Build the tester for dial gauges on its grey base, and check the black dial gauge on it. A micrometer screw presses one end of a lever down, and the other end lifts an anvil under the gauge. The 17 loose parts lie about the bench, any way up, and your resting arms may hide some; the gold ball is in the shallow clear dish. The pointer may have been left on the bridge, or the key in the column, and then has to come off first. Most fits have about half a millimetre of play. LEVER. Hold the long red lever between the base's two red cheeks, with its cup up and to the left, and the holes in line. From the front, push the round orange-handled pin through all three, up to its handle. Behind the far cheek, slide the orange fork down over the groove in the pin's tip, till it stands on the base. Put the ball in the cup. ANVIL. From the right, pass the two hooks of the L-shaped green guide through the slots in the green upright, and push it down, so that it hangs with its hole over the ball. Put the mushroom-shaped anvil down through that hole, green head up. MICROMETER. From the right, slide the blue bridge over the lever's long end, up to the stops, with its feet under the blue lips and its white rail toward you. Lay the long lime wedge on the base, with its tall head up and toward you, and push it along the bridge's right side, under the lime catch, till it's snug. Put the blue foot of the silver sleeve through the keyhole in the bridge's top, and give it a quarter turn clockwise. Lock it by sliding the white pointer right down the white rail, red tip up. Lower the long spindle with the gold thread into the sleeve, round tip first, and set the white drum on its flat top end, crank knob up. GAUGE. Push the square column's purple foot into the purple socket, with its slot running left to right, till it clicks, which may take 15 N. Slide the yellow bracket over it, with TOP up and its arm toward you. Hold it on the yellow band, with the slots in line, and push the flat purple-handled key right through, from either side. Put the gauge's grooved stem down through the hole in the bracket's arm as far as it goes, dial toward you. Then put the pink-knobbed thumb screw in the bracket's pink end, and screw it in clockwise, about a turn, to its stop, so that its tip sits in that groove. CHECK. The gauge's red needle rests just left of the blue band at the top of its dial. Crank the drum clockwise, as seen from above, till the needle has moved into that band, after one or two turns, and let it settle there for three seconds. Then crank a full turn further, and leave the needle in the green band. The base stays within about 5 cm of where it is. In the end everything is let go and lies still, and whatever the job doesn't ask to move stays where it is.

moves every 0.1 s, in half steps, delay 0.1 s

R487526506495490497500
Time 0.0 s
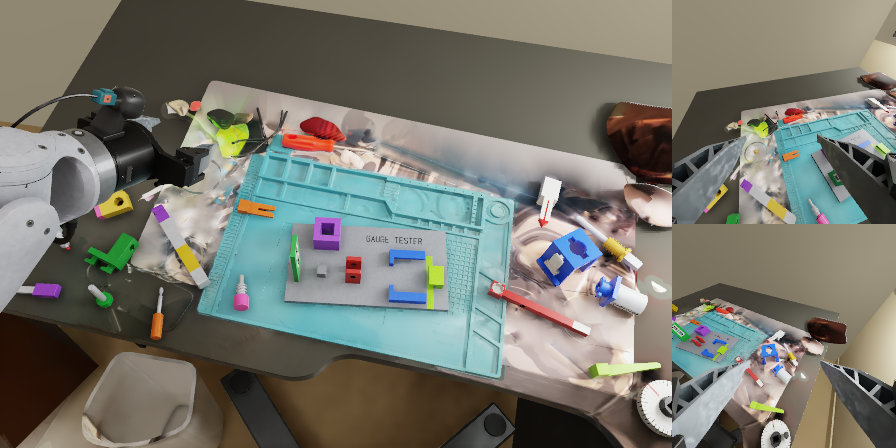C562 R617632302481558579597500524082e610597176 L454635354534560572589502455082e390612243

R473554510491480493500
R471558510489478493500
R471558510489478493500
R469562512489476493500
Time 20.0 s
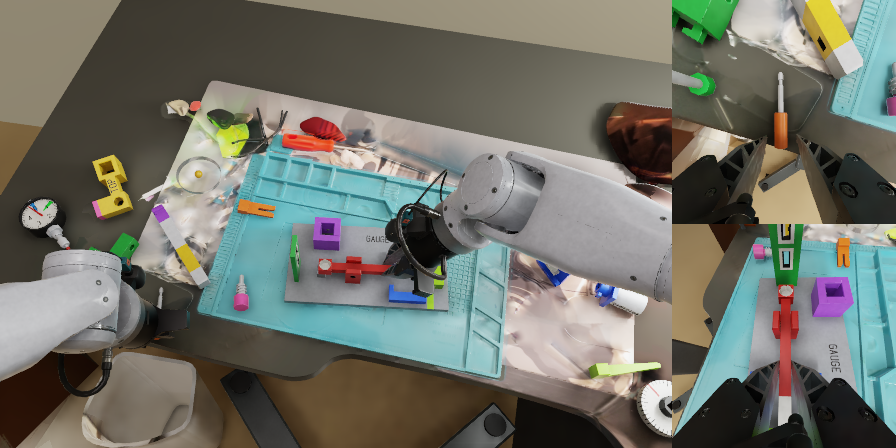C562 R518693332449586501506502600012e593600278 L432701309499599516600500507021e388593252

L500500502500500500480
L500500500500500500487
L500500500500500500487
L500500500500500500487
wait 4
L507474493
L514448486499500496490
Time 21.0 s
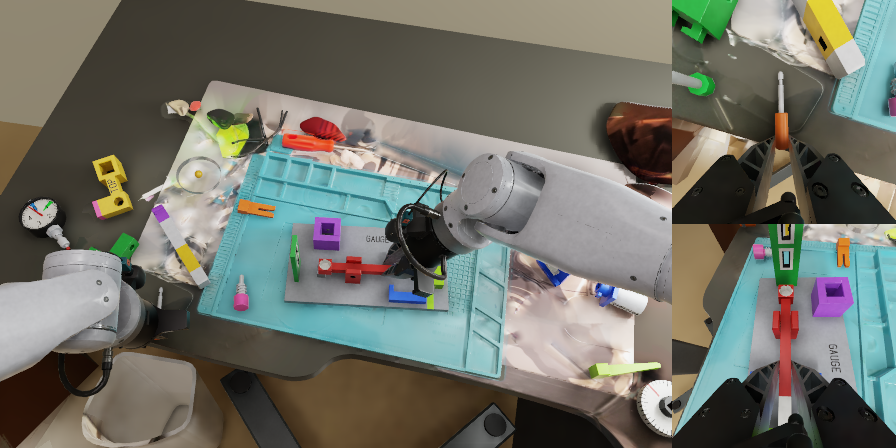C562 R518693332449586501506502600012e593600278 L433700308499599515600500507013e388592252

L533458473503502492490
L545482459505502489490
L555496444502504488490
L535498459501504492490
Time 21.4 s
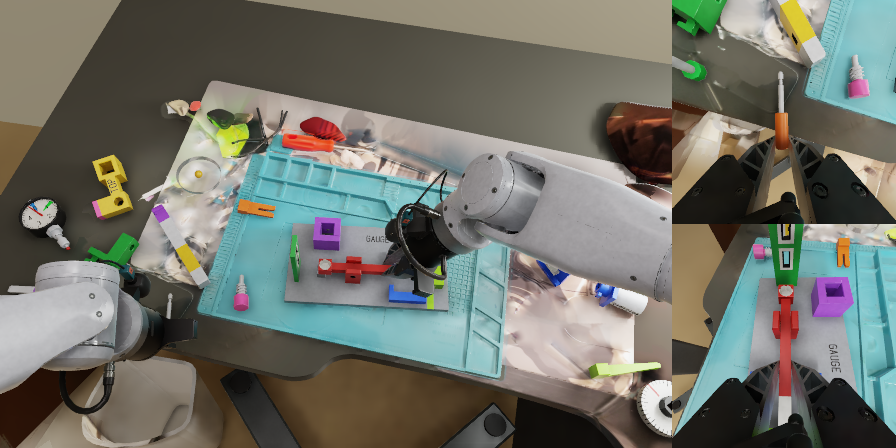C562 R518693332449586501506502600012e593600278 L441694301506598517600492506013e387588248

L535500461501502492490
L547500459503502490490
L559502447500504488490
L539502462501504492490
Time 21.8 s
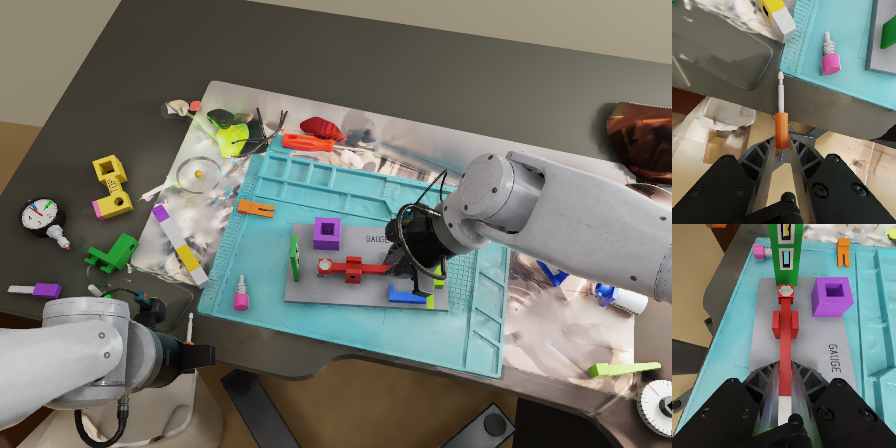C562 R518693332449586501506502600012e593600278 L450694294513597519599486504013e387587247

L547502475501504490490
L563500485502502486490
L577500485502504484490
L553500487501504490490
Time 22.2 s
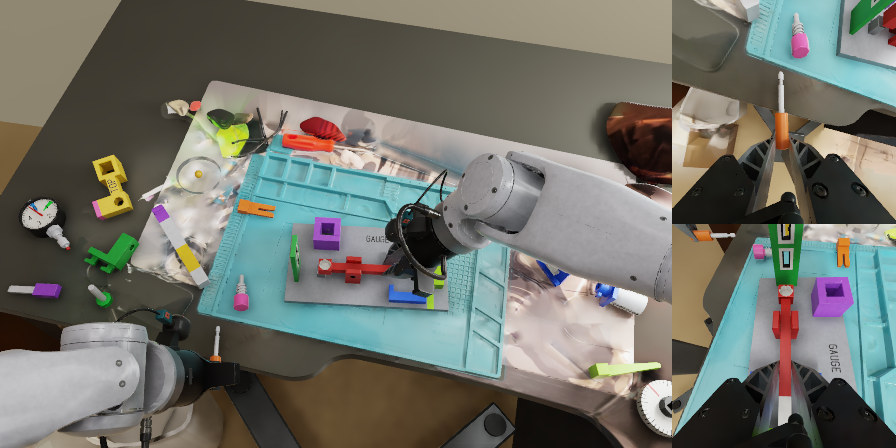C562 R518693332449586501506502600012e593600278 L461694290522595520597477502013e387590249

L553500491501504490490
L564500493502502488490
L578500491504504483490
L555502490503504490490
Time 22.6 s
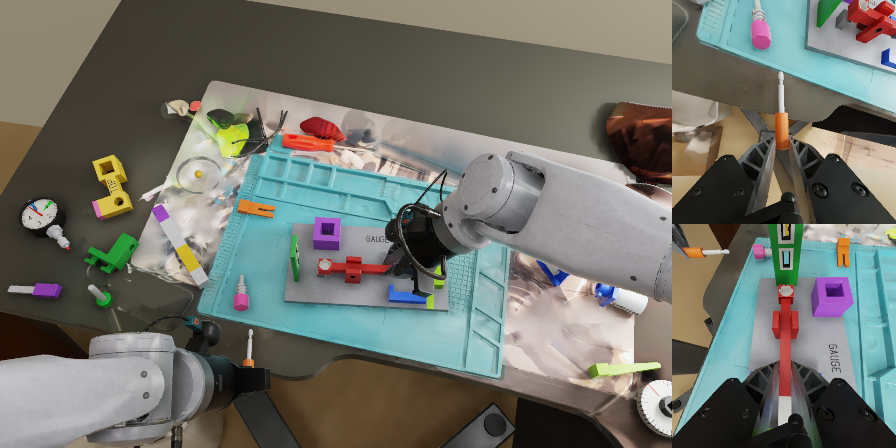C562 R518693332449586501506502600012e593600278 L473694289530593521595469500013e388596253

L553502503501504490490
L563500516502504488490
L572498526504502485490
L549498519503502492490
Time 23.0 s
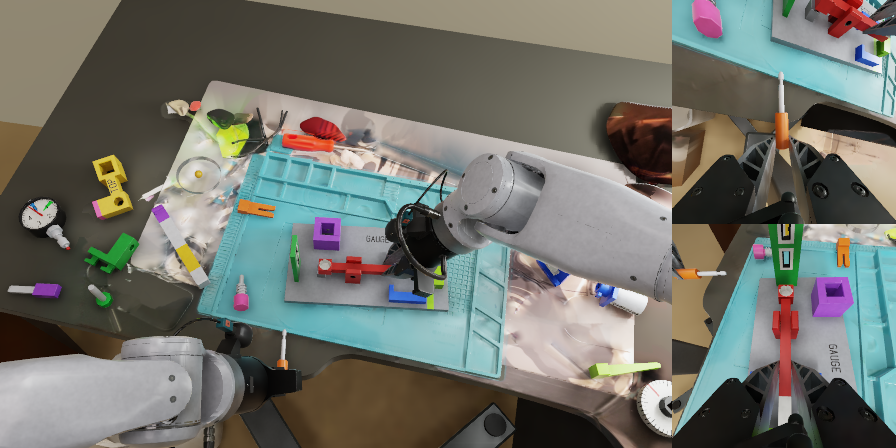C562 R518693332449586501506502600012e593600278 L485695291538590521592461497013e391603258

L546498526503502492490
L556498537503502490490
L562496542502502488490
L547496534503502492490
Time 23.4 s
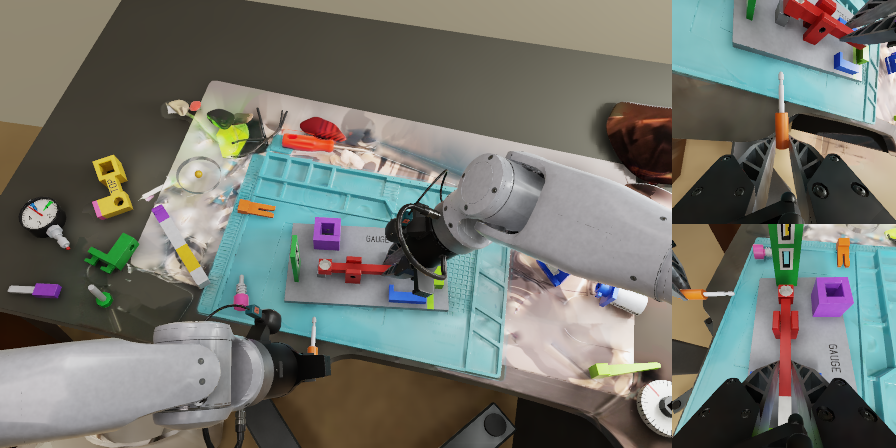C562 R518693332449586501506502600012e593600278 L495695296544587521589455496013e395610264

L535498532503502494490
L530498530
L526498531501500496490
L522496525
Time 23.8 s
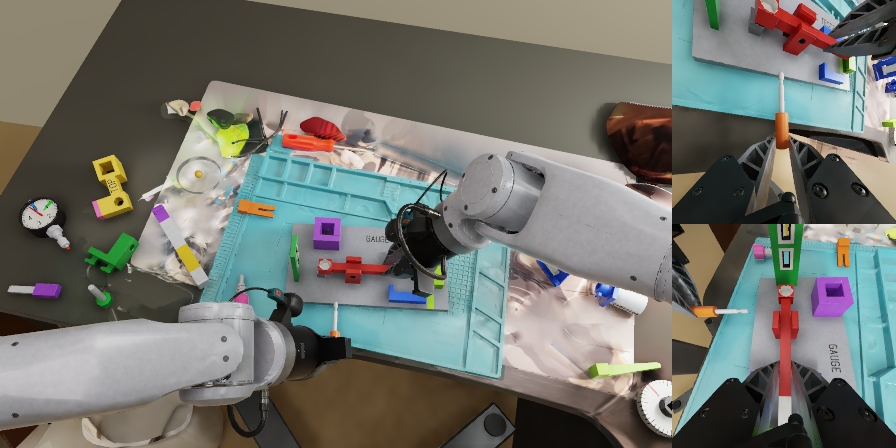C562 R518693332449586501506502600012e593600278 L502695301547585522588453494013e398614268

L517498522501500496490
L515498518
L510498517
L510496515502500498490
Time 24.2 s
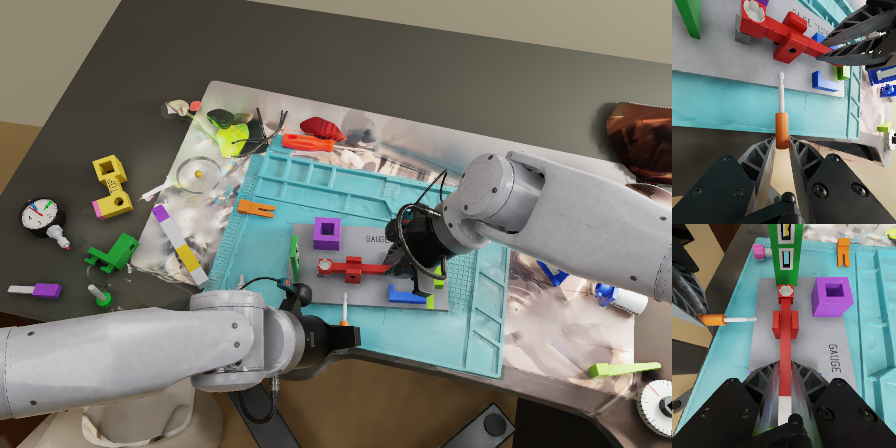C562 R518693332449586501506502600012e593600278 L504695304549584522587451494013e400616270

L510496515
L510498513
L508498511
L503498508
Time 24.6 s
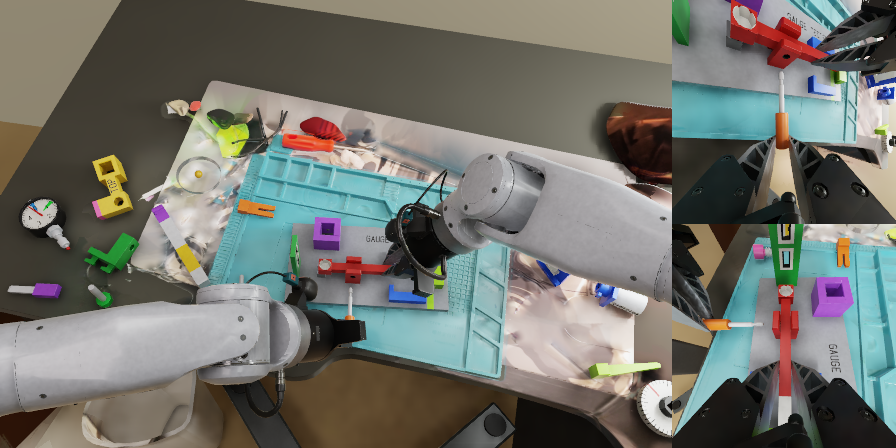C562 R518693332449586501506502600012e593600278 L506695306550584522587450494013e401617271

L501498506
L501498504
L501498504
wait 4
L501494504
L501488508498502498490
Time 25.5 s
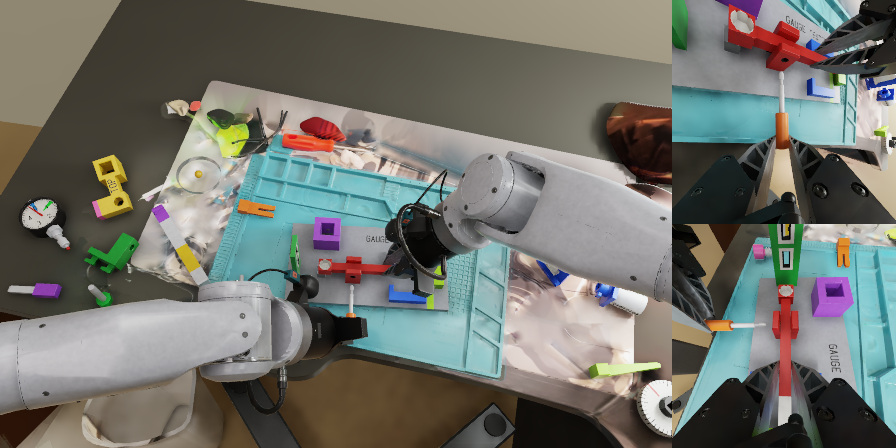C562 R518693332449586501506502600012e593600278 L506694307550584522587450494013e402617271

L501490506
L499496506
hold
hold
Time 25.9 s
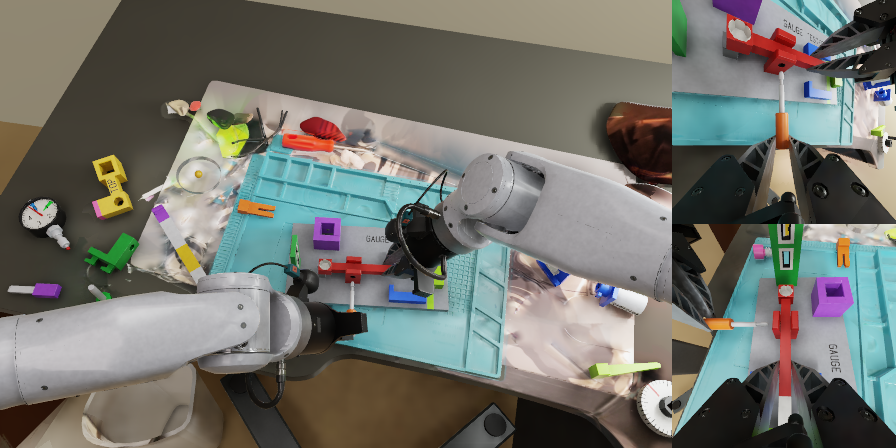C562 R518693332449586501506502600012e593600278 L506693308550584521586450494013e402617272

R500498500 L500498502
R498498500502500500490 L501498504
L499500508
L501500510
L502500512
L503498510
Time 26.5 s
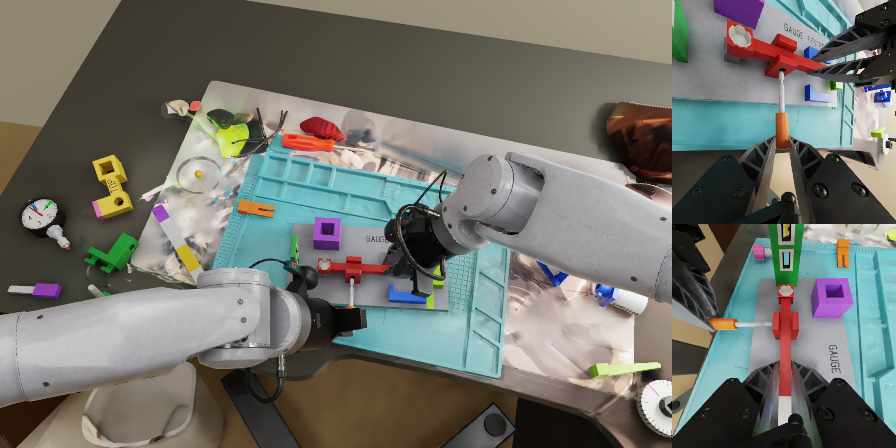C562 R517693332449586502506502600012e593600278 L506693310550584521586450494013e402617272

L501500510
L501500510
L501500510
L500500512
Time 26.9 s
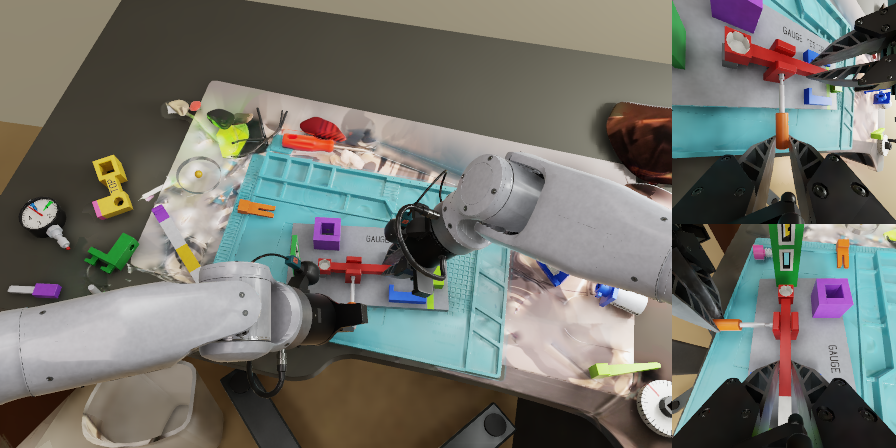C562 R517693332450586502506502600012e593600278 L507693311551584521586450494013e403617273

L499500510
L500500512
L500500512
L499500510
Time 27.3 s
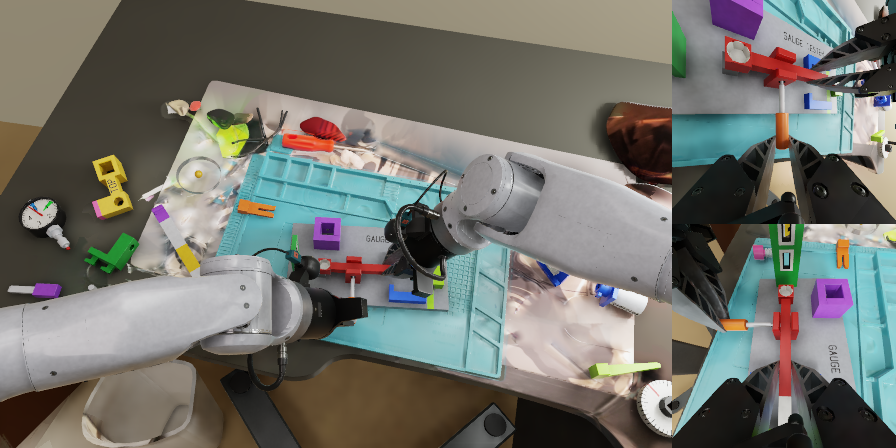C562 R517693332449586502506502600012e593600278 L507693313551584521586450494013e403617273

L499500510
L500500512
L500500514
L500500512
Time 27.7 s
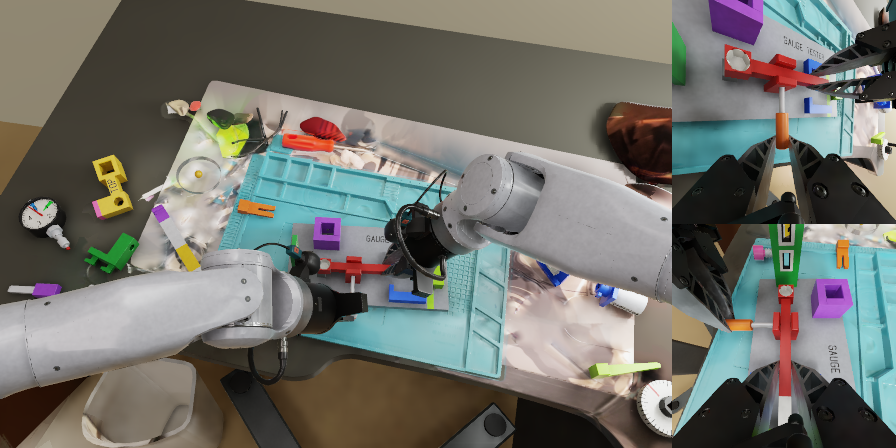C562 R517693332449586502506501600012e593600278 L507693315551584521586450494013e404617274

L500500512
L500500512
L500500514
L499500510
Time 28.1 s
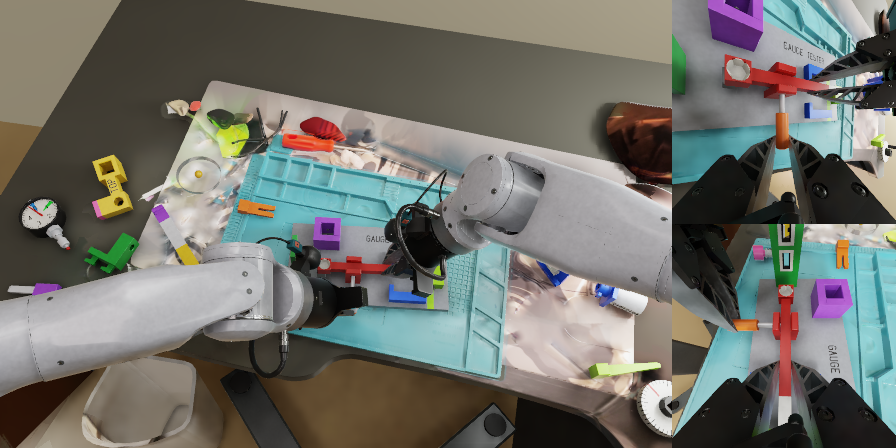C562 R517693332449586502506501600012e593600278 L507693317551584521586450494013e404617275

L501500510
L502500512
L500500512
L499500510
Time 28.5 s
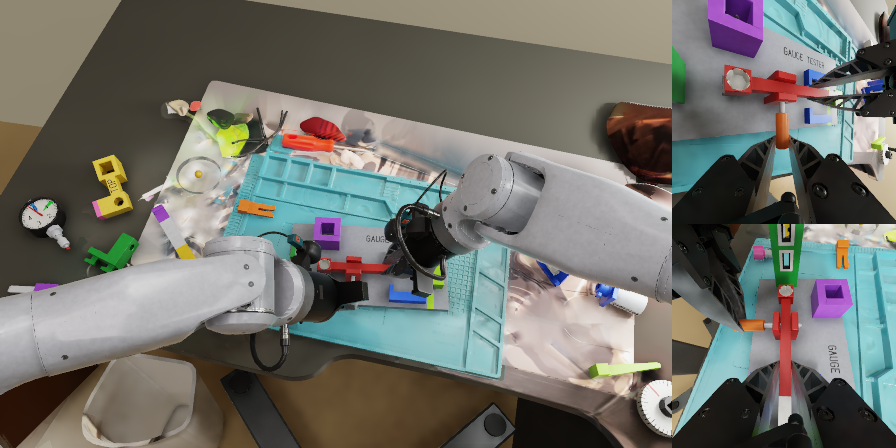C562 R517693332449586502506501600012e593600278 L507693318551584521586450494013e405618275

L500500512
L502500512
L502500512
L499500510
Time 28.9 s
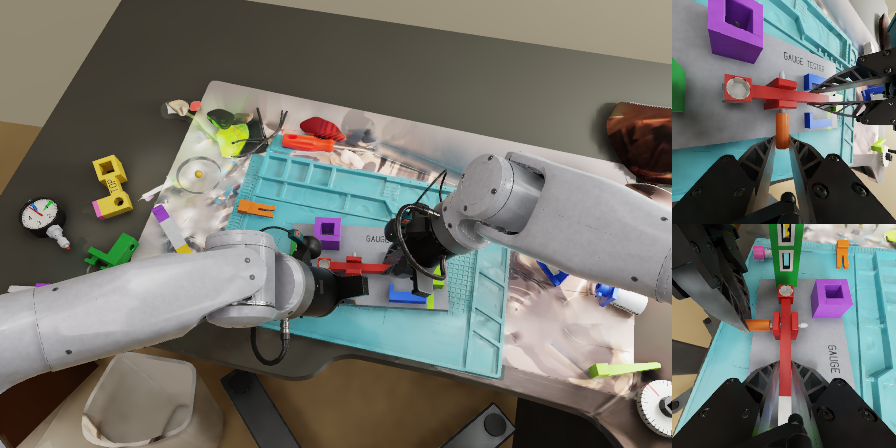C562 R517693332449586502506501600012e593600278 L507693320551584521586450494013e405618276

L499500506
hold
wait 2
R500500500500500500514 L500500502500500502514
R500500500500500500512 L500500502500500502512
